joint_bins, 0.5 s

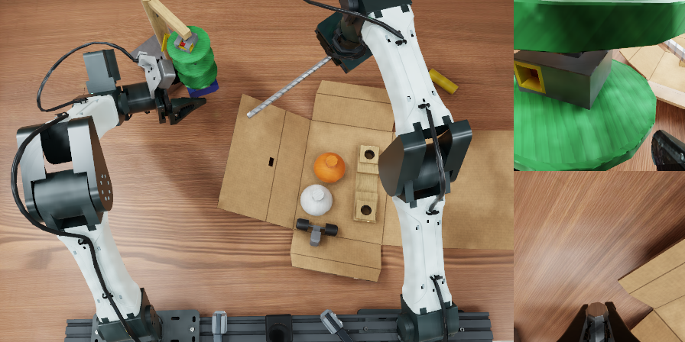R joints 14 143 147 -78 -3 66, 520 -119 124, 25 14 -96, -76 -58 -28, 11. L joints 8 128 77 -4 77 51, 468 161 101, 29 -93 -21, -95 -31 4, 58. Camera 20 2 890, 32 4 -95, -1 -100 -5

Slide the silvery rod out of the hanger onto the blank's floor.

126 101 97 98 134 60 0 152 133 163 9 137 217 158
